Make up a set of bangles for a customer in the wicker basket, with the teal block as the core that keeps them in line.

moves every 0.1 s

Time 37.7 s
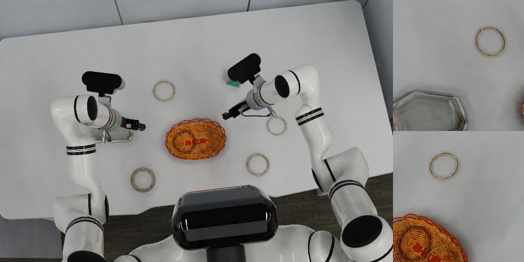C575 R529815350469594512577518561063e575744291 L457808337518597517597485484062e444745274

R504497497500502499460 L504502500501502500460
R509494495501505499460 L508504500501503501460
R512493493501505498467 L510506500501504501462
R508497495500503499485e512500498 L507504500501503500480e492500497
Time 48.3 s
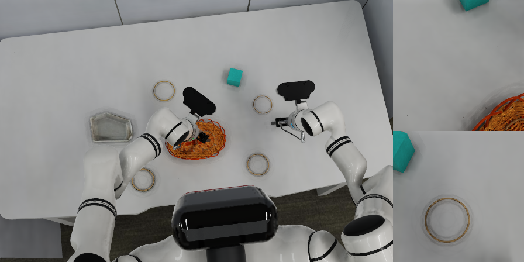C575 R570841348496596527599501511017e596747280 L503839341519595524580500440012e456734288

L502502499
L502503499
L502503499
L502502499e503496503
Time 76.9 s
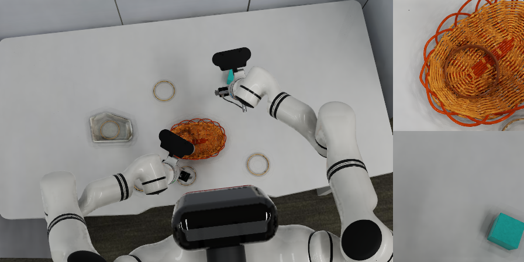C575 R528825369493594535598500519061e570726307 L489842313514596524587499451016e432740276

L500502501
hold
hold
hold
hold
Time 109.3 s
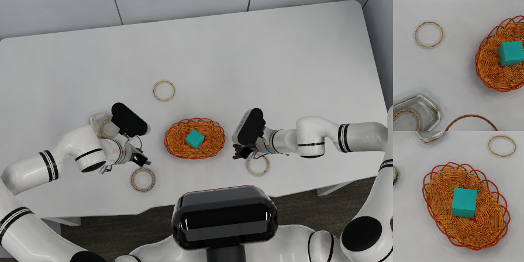C575 R531821327461590521551502586018e605713303 L463805318518596522578499437003e406703278

R512509497499502498500
R511509497499502498500e510515488
R511509497499502498500e511518486
R513512494497504498500
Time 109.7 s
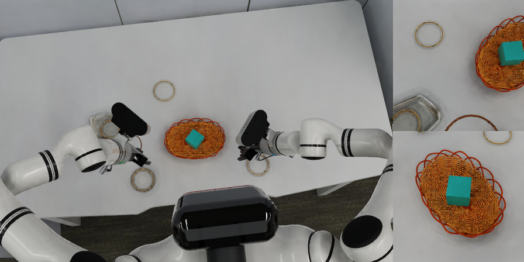C575 R535825326464591521553501585018e607717300 L463805318518596522578499437003e406703278

R513511495498503497500
R512509497499502497500
R511509497499502498500e506513489
R512509498499502498500e507514487
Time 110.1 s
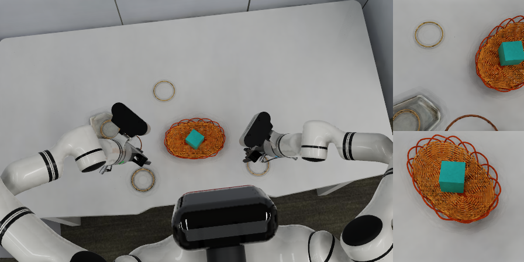C575 R539828326468592521554500584018e608720298 L463805318518596522578499437003e406703278

R513511495497503498500
R512510496498503497500
R510509497499502498500e503509492
R506506497e503509491
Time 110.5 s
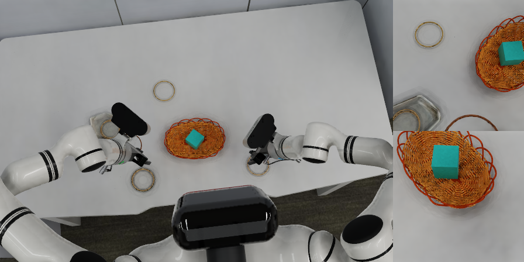C575 R544832324471594519557501582018e610723295 L463805318518596522578499437003e406703278

R507506497498502499500
R507506498499502498500
R508506499
R507506498499501498500
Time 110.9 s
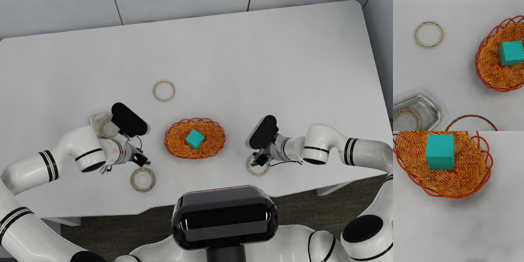C575 R547834323474595519559501581018e610725293 L463805318518596522578499437003e406703278

R506505498
R504504498e502508492
R504504499499501499500e502509491
R506506497499502499500
